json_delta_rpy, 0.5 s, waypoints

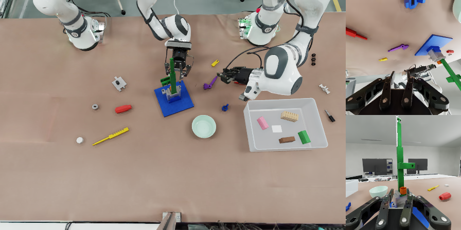R 349 27 118, 99 -14 3, -14 -99 1, 40. L 324 257 143, -53 -62 -58, 62 -75 23, 37. Camera 871 50 1022, -35 -4 -94, 0 100 -4

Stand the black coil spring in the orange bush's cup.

{"right": {"position": {"x": -8.9, "y": -5.9, "z": -0.1}, "rotation": {"roll": 0.1, "pitch": 0.2, "yaw": -1.6}}, "left": {"position": {"x": -30.0, "y": 121.1, "z": -12.9}, "rotation": {"roll": 7.1, "pitch": -5.7, "yaw": -11.2}, "grip": 0.51}}
